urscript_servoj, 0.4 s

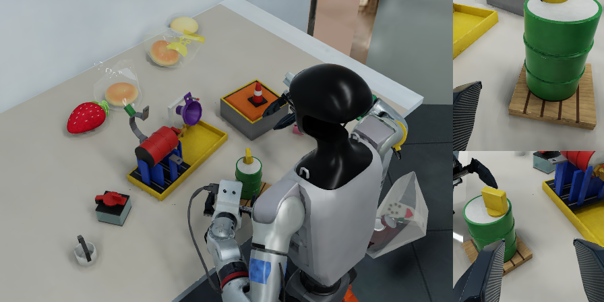R joints -20 -57 -7 -16 42 30 73, 257 -110 156, 18 94 -30, 98 -19 -2, 46. L joints 25 44 -6 -43 -27 10 -27, 191 70 82, 55 -80 -25, -82 -57 0, 82. Camera -424 649 1089, 52 -47 -72, -67 -74 0
servoj([-0.3447, -0.9891, -0.1182, -0.2854, 0.7338, 0.5313, 1.2719]) # right
rq_move(113) # right
servoj([0.4362, 0.7593, -0.1024, -0.7544, -0.4658, 0.1743, -0.4688]) # left
rq_move(2) # left

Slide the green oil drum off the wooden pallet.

rq_move(112) # right
servoj([0.4830, 0.7306, -0.1478, -0.7479, -0.4196, 0.0984, -0.4823]) # left
rq_move(0) # left
